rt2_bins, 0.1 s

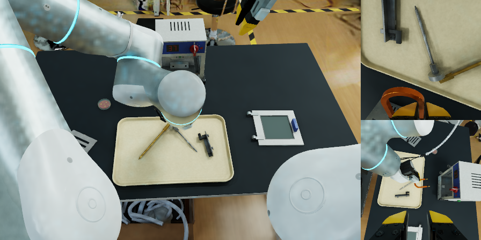R 683 -139 438, 8 34 -94, 99 10 12, 26. L 722 10 90, 50 -2 -87, -31 93 -20, 7. Camera 76 26 857, 62 -3 -79, -4 -100 1

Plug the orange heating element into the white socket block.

0 128 128 128 128 128 128 209 138 129 129 138 120 116 255
